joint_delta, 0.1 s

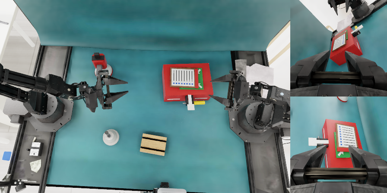R joints -20 -62 69 0 25 -26, 77 -246 207, 27 80 -53, 93 -7 37, 50. L joints 8 -18 68 -5 -43 44, 62 106 207, 19 -97 -11, -76 -8 -65, 29. Camera -254 9 988, 34 2 -94, 5 -100 0

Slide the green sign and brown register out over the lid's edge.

R396607429497639419499 L532711434474345708499
